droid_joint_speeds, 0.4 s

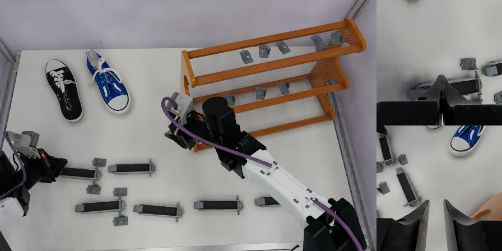R joints 32 94 68 -2 -26 -13, 364 7 194, 43 80 -41, 88 -47 -1, 23. L joints 24 84 31 10 43 5, 332 328 58, 77 -41 -49, -21 -89 41, 0. Camera 7 2 1003, 41 -5 -91, -4 -100 4

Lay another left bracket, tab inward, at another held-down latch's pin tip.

[-0.24, -0.13, 0.09, -0.22, -0.07, -0.03, 0.75, 0.00, -0.03, 0.02, -0.04, 0.00, 0.00, 1.00]
